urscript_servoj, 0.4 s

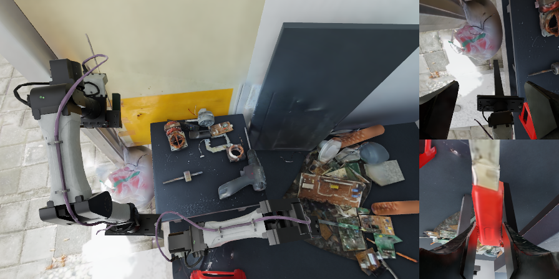R joints 99 116 75 -51 2 -17, -34 10 347, 4 -2 -100, 90 43 3, 32. L joints 12 85 110 -88 4 9, 269 358 654, 46 2 -89, 2 -100 -1, 87. Camera -92 32 1255, 46 -1 -89, 1 -100 2
servoj([1.7306, 2.0219, 1.3165, -0.8883, 0.0311, -0.2941]) # right
rq_move(162) # right
servoj([0.2030, 1.4787, 1.9235, -1.5362, 0.0762, 0.1645]) # left
rq_move(0) # left

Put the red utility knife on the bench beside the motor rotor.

servoj([1.5675, 2.0422, 1.6684, -1.2393, 0.0171, -0.3333]) # right
rq_move(255) # right
